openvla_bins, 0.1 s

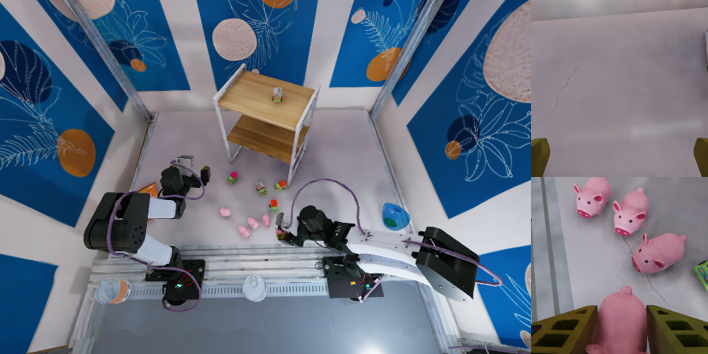R 58 201 813, -74 15 66, 25 -84 48, 30. L -297 -39 907, 9 -61 79, 99 9 -4, 93. Camera 850, -1 -50 -87

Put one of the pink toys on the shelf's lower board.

123 112 119 131 134 146 22 128 128 128 128 128 128 255
